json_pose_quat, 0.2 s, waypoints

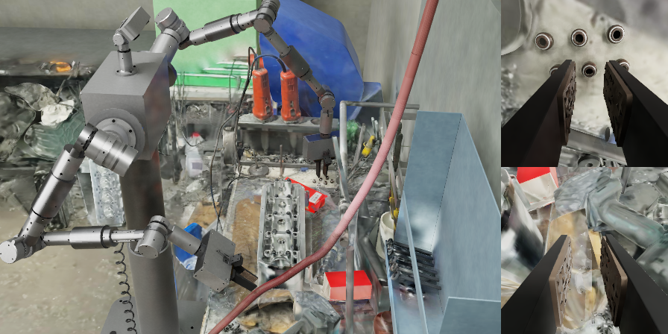R 372 -437 157, 78 2 -62, 0 -100 -2, 19. L 564 269 37, -1 0 -100, -92 -40 1, 19. Camera 487 -1560 1301, -9 82 -56, 99 10 0
{"right": {"position": [0.372, -0.437, 0.157], "rotation": [0.011, -0.900, 0.003, -0.435], "gripper": 0.019}, "left": {"position": [0.564, 0.269, 0.037], "rotation": [0.000, 0.836, -0.549, -0.004], "gripper": 0.019}}

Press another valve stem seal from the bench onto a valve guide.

{"right": {"position": [0.371, -0.438, 0.156]}, "left": {"position": [0.564, 0.268, 0.035], "rotation": [0.001, 0.833, -0.553, 0.000]}}
